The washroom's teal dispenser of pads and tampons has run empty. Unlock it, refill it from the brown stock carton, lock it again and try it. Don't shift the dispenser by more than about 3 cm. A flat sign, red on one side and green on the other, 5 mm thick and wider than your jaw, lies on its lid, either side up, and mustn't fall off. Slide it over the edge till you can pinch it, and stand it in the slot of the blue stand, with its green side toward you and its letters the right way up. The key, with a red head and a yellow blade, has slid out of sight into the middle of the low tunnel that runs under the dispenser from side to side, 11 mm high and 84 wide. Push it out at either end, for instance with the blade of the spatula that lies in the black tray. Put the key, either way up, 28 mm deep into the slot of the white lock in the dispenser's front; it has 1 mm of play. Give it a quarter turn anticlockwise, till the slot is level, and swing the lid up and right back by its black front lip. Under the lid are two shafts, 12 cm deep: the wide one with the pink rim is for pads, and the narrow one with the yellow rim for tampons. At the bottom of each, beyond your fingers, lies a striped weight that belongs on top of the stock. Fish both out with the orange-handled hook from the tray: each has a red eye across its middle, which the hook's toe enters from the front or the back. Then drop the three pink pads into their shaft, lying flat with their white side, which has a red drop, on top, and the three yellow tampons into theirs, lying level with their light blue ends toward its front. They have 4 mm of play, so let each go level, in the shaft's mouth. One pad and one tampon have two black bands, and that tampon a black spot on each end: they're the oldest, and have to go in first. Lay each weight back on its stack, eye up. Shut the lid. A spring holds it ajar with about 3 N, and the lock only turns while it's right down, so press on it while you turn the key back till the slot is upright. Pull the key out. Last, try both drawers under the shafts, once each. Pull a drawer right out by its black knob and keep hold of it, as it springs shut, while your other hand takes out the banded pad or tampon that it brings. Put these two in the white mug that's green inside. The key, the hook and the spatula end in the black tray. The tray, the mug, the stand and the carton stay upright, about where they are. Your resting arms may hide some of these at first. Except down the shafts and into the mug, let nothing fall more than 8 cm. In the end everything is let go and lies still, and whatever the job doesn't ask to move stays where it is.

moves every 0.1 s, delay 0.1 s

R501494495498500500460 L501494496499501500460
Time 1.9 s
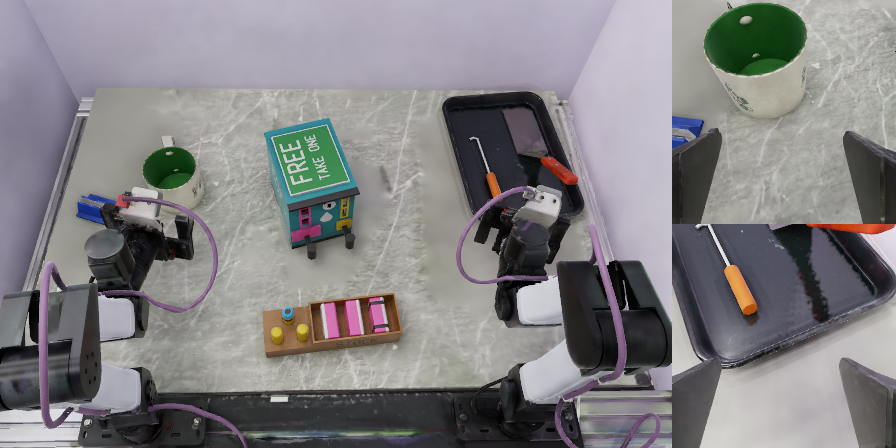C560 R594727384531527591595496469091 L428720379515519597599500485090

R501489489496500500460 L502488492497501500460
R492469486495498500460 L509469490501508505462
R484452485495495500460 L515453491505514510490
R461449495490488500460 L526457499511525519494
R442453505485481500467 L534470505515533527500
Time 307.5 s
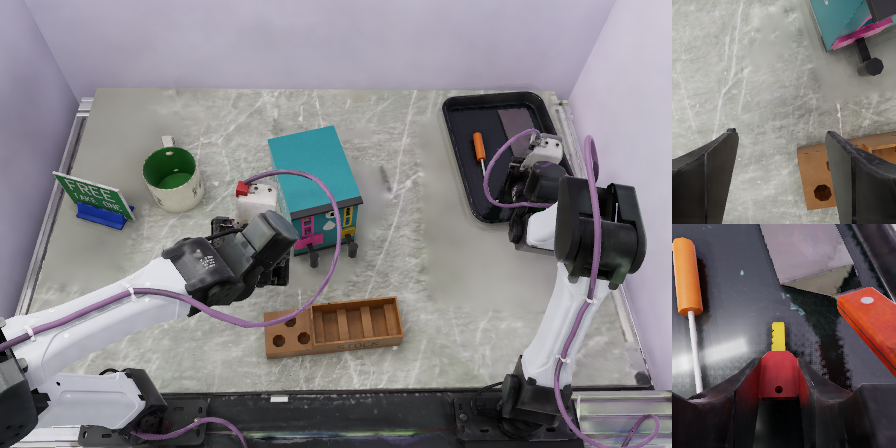C560 R603740418515538591599500484027 L473708351503571571600500496064

L499503499
hold
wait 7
R500498500500500500515
R500498500500500500515
R500494499500500500514
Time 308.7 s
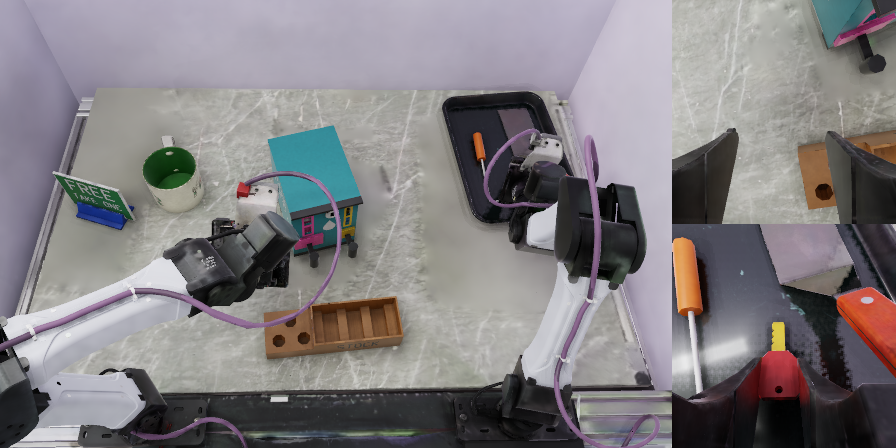C560 R603740418515538591599500484033 L473709351503571570600500495064

R500489499
R499475494499500500500
R498463490
R489459478499500499500
R479462468500499498500
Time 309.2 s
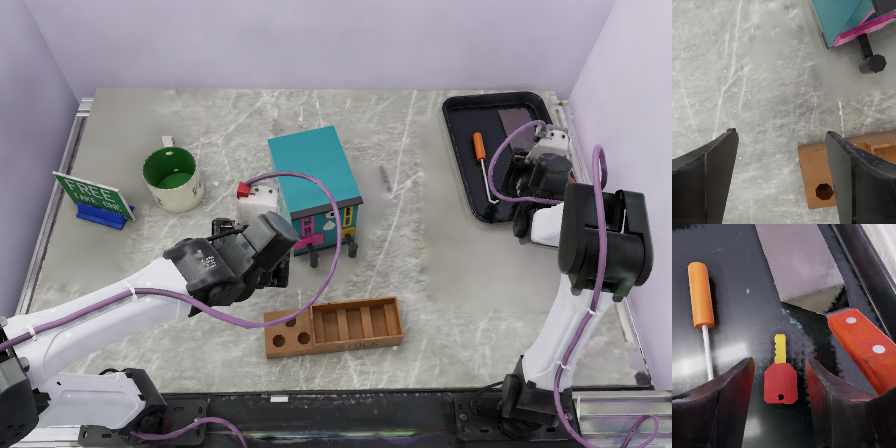C560 R603729418515535593599500484041 L473709351503571570600500495064

R461482452498497497500
R445497445497495496500
R434505442498494496500
R434505443500495495500
R437502446503496496500
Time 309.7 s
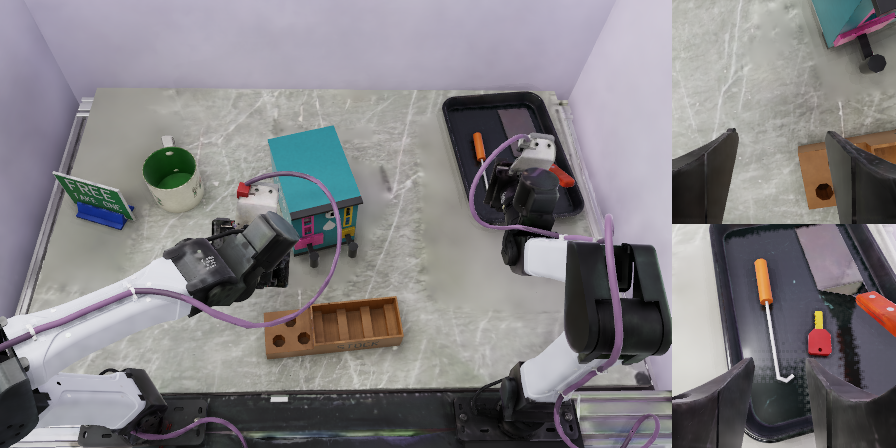C560 R586717401510530595600496491041 L473709351503571570600500495064

R439499449505498497500
R439497453508498499500
R438496455509499501500
R437499457509499503500
R436501458509498504500
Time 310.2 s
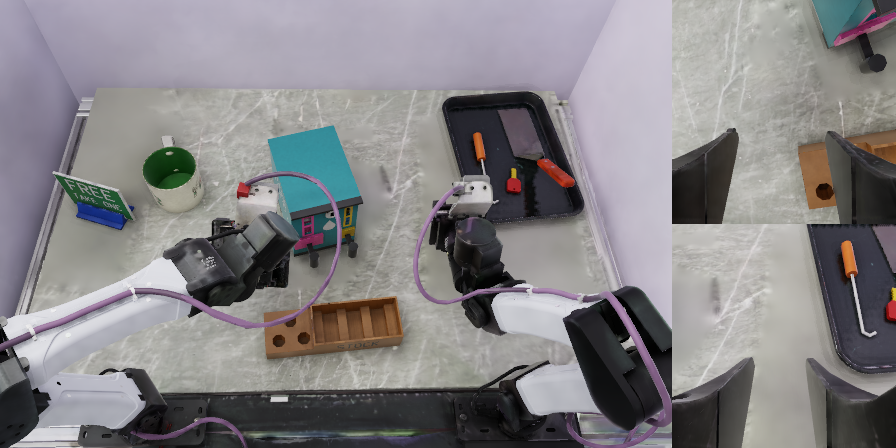C560 R556715381496522597600493505041 L473709351503571570600501495064

R435505460509498506500
R434512462507497506500
R432517464506496506500
R429514468507495508500
R426511473507495510500
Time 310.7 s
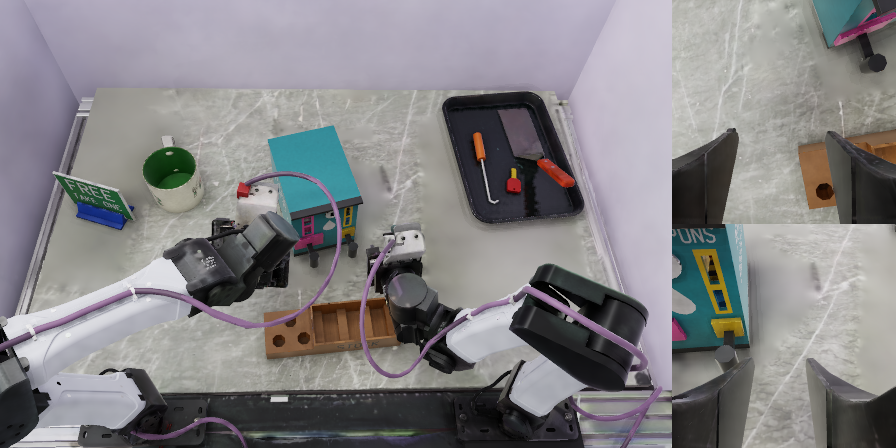C560 R525719365481514597598494520041 L473709351503571570600501495064

R426514475506494509500
R445514481504496507500
R461514486502497504500
R483510493
R494508496
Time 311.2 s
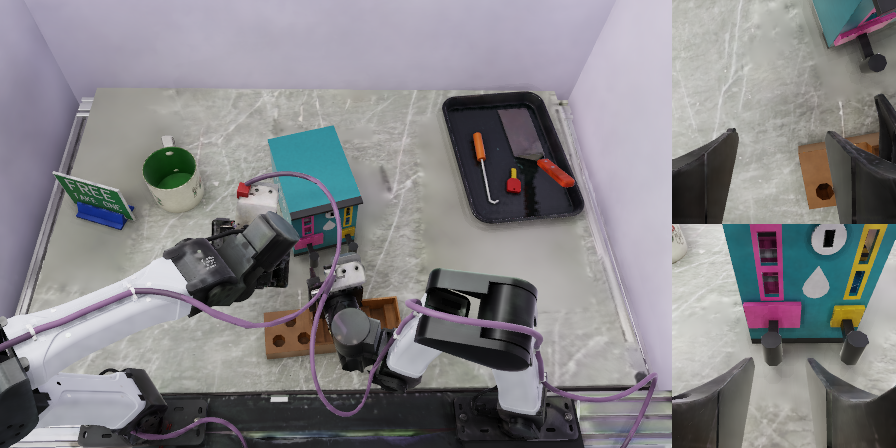C560 R501723357470507595596500530041 L473709351503571570600501495064

R498508497
R499510497
R499511497
R499510496
R499510496
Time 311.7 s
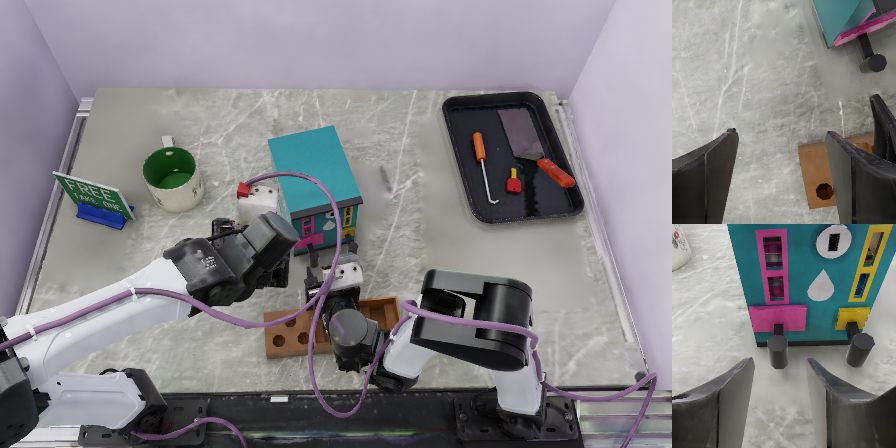C560 R500723357471506596596501529041 L473709351503571570600501495064

R499506497
R499503499
hold
hold
hold
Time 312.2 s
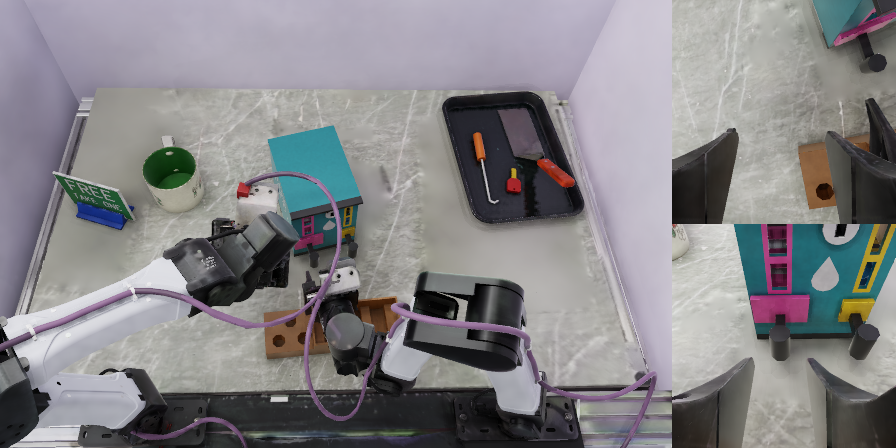C560 R500725356471507595596500529041 L473709351503571570600501495064

hold
R499502504
R497503509500499501500
R495505516
R493506521
R493504523
R494502520
R494500513
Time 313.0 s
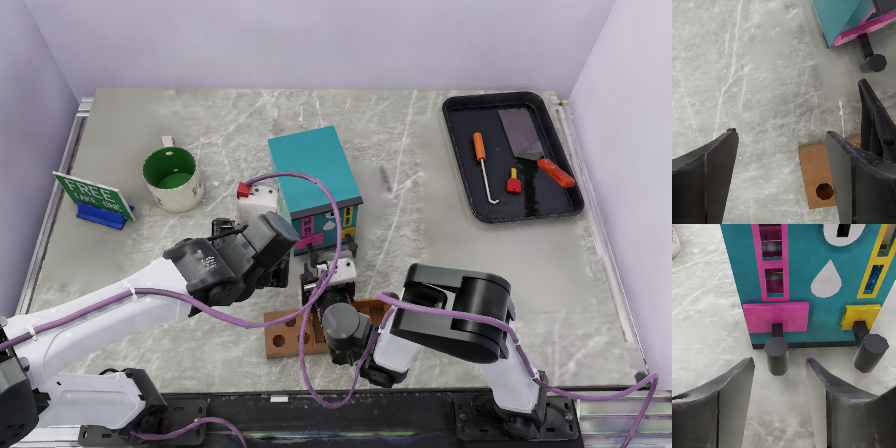C560 R498728361473507596596501527041 L473709351503571570600501495064

R496499508500497500500
R496499504
R497500503
R498500502
R498500502
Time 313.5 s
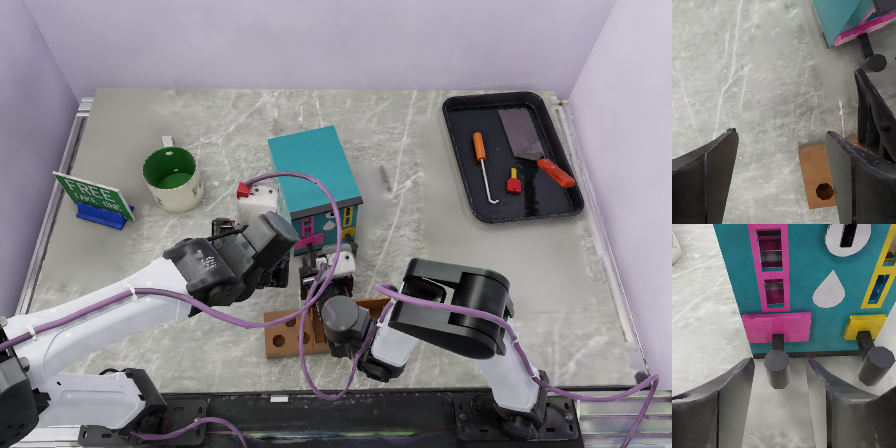C560 R498727363472507596596502528041 L473709351503571570600501495064

R499500502
R499500502
hold
hold
hold
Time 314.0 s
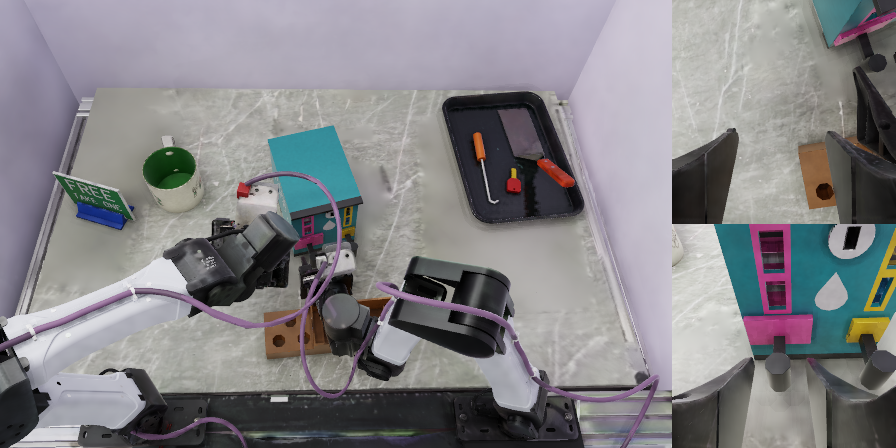C560 R497728364470507595596502530041 L473709351503571570600501495064

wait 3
R500500501
hold
R500500502500501499500
R500500502
R500500502500501499460
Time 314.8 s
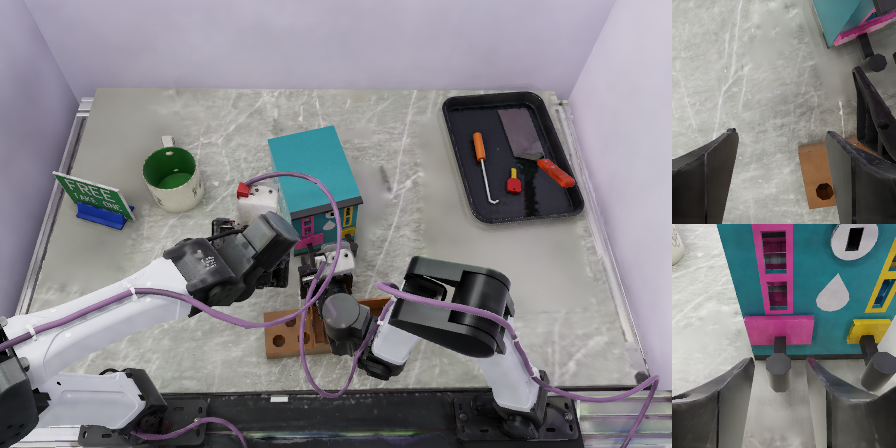C560 R497727364470507595595501530041 L473709351503571570600501495064

R501501501500501499460
R501501501500501499472
R501501500500500499483
R500501500500500500483
R500500499500500500483
R503500494500501500490
R505500489500502500490
R509500480 L500498502500497500500
R514500472500503500490 L500496504500495500500
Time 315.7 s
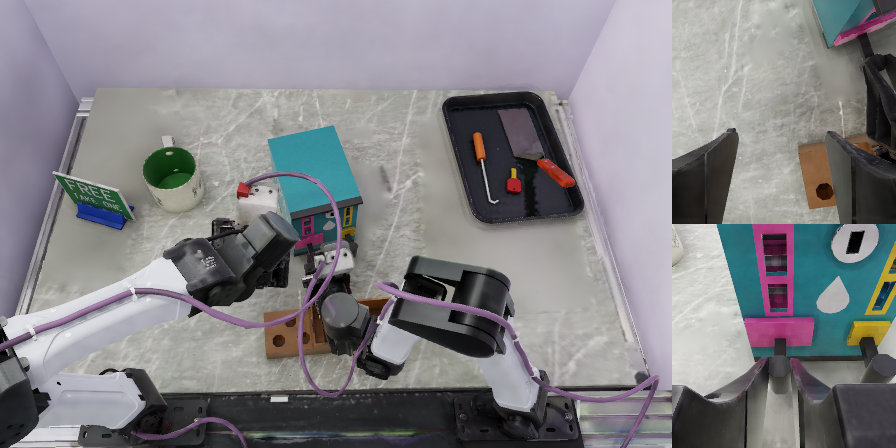C560 R497727364471507595596500529018 L473709351503571570600501495064

R518500463500503500490 L512493514500485499500
R519501459 L525488525501476498500
R518501459 L547496534503472497500
R517501461 L558511534504471497500
R515501465499501500490 L552522524504477498500
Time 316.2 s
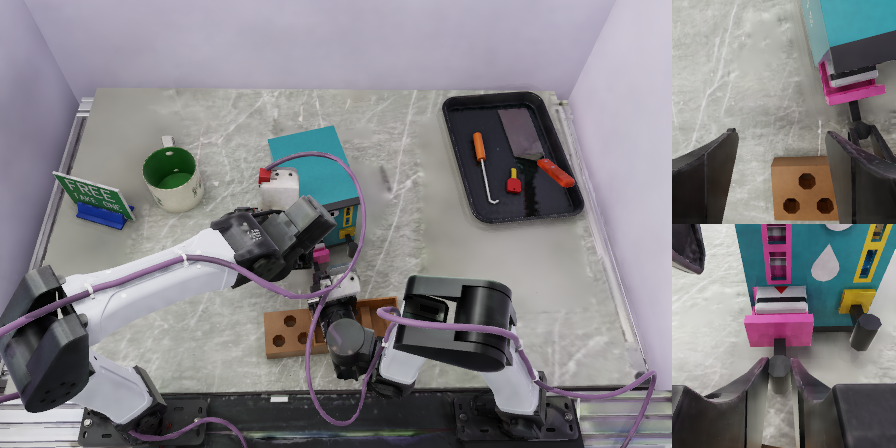C560 R500727353472506596596500529018 L483710358490573567599503511064

R513501469 L543524517504481498500
R511501474 L523510510504487498500
R509501479499499500490 L512497508505491497500
R507501484 L503490506505494497500
R506501487 L501489505505496498500
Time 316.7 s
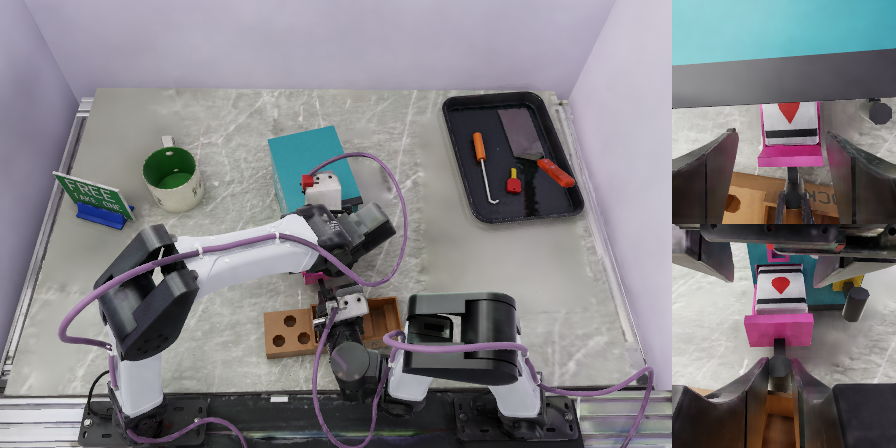C560 R503727346472506596596500528018 L496720362480574564596503526064

R505501489 L501489505504497499500
R505501490 L500489505504497499500
R505501490 L500489504504497499500
R505501490 L501490504504497499500
R504501492 L501490504504498499500
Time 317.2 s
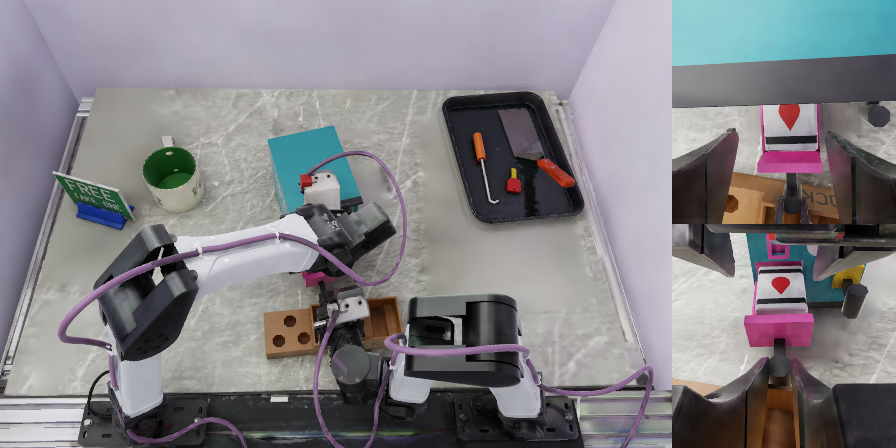C560 R503727345472507596596500528018 L496719363479573565596502528064

R503501495 L501493503
R502501497 L500496501
R502501497 L500498500
R502501497
R503501497
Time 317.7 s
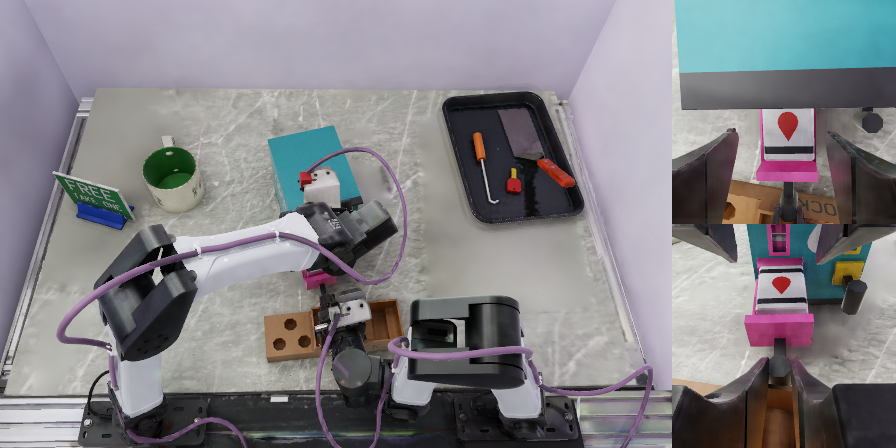C560 R503727344471507596596500529018 L496718364478571567595501530064

R502501497
R502501497
R503501497
R502501497
R503501497
R502501497 L502502501
R502501497 L504505502500500498500
R502501497 L505513502
R502501497 L506520502
R502501497 L504526501
R503501497 L501531499
R502501497 L500532499
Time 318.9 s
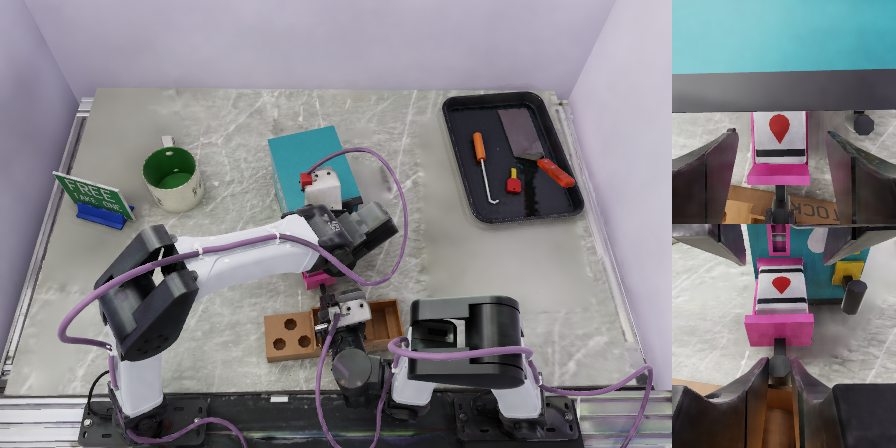C560 R503727344471507596596500529018 L498719364480571568595498530064

R502501497 L499532498498500503500
R502501497 L499529498498500503500
R502501497 L498526498497500503500
R503501497 L497522498498500503500
R502501497 L497519498498500503500
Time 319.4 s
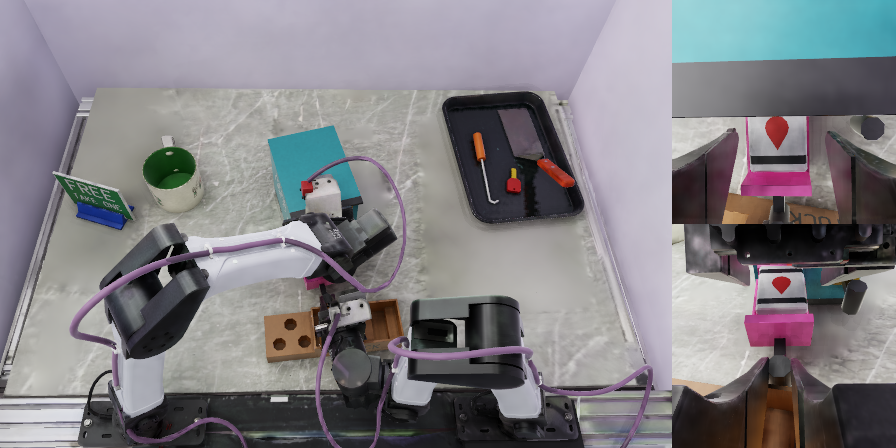C560 R503727344471507596596500529018 L498724364480571568595498530064

R502501497 L496518497498500503500
R502501497 L496518497498500503500
R502501497 L496518497497500503500
R502501497 L497517498498500503500
R502501497 L497515498498500503500
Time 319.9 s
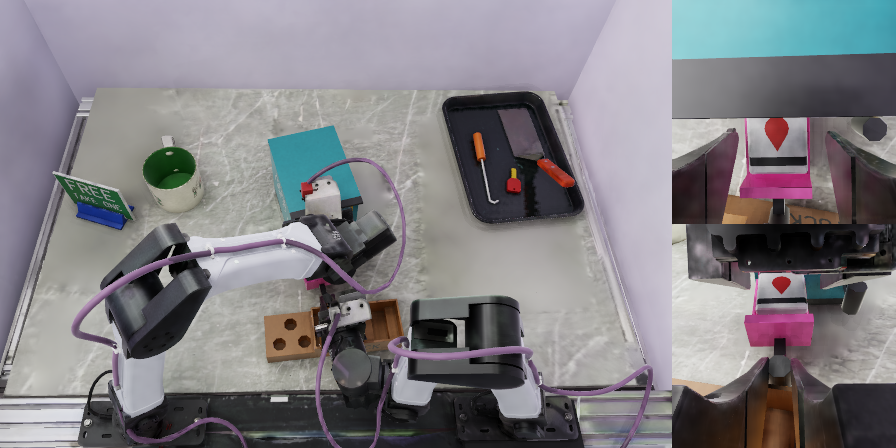C560 R503727344471507596596500529018 L498725364480571568595498530064

R502501497 L498510499
R503501497 L499504499
R502501497
R502501497
R502501497
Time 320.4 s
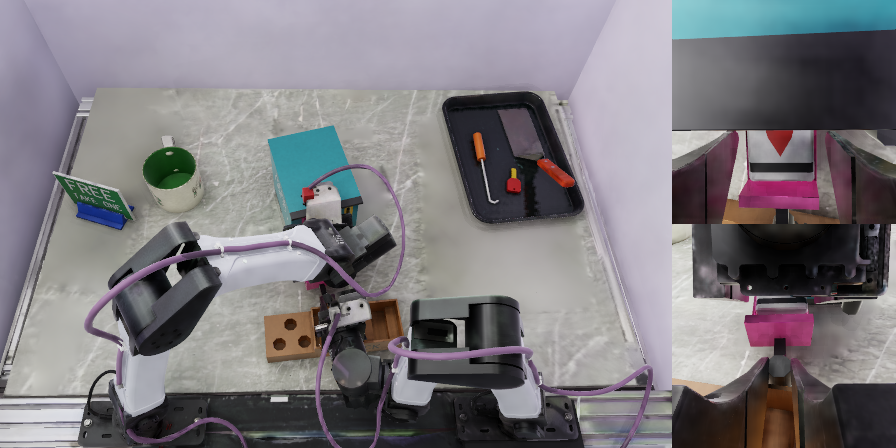C560 R503727344471507596596500529018 L497729364478571567595501530064

R502501497
R502501497
R502501497
R502501497
R502501497
R502501497
R502501497 L500499500500500500460
R502501497 L500499500500500500460
R503501497 L500499500500500500460
R502501497 L500499500500500500460
R502501497 L500498500500500500460
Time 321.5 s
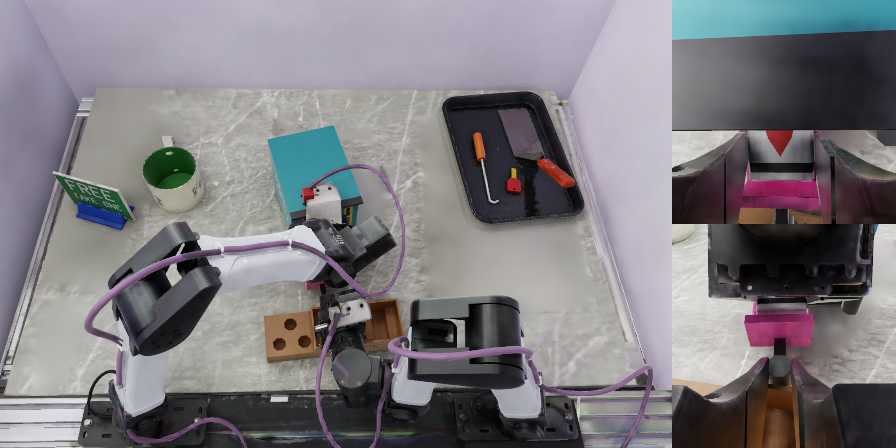C560 R503727344471507596596500529018 L497729364478571567595501530045

R502501497 L500498500500500500460
R502501497 L499490500
R502501497 L498483499
R502501497 L496472498
R502501497 L494462497
R502501497 L480455491499501498490
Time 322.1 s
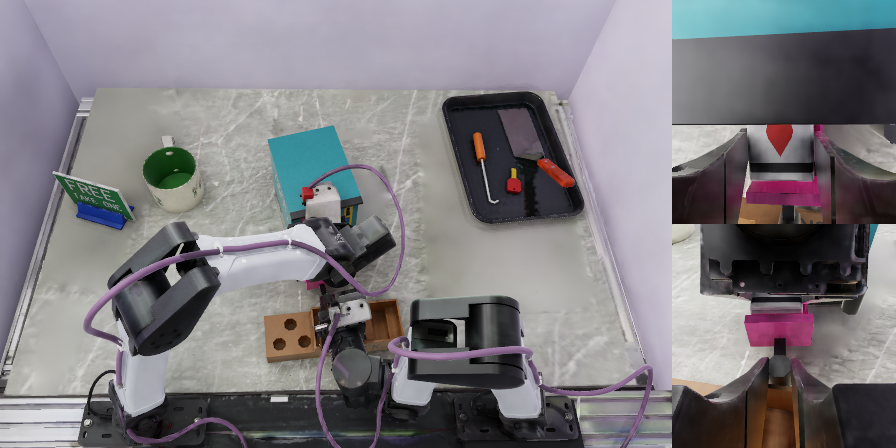C560 R503727344471507596596500529018 L496727363477572565595504530045

R502501497 L465454485498501498490
R502501497 L449452488492503501490
R502501497 L438455492485505504490
R499501502500499500490 L433456507480507506490
R497501507499498500490 L434455516478509506490
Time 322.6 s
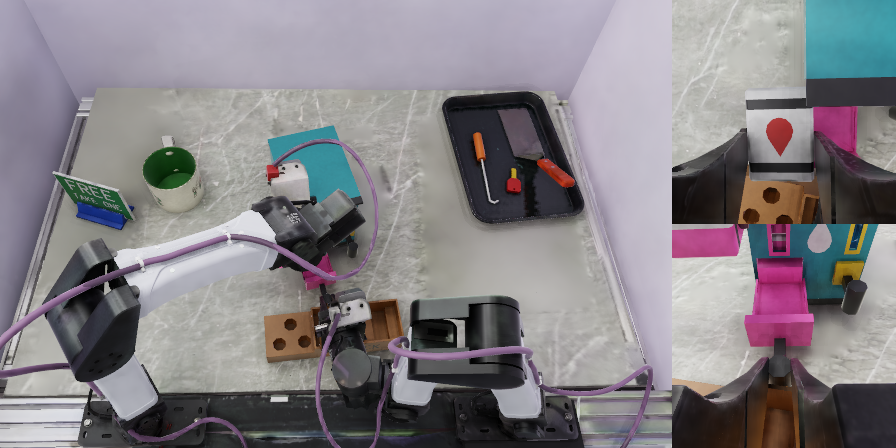C560 R503727344471507596596500529018 L482709361478575563595502531045

R493501516 L439456525478512503490
R490501526 L440459530478515501490
R487501533 L440471535479517499490
R485501536 L442484541479519497490
R486501537 L446504547481520496490
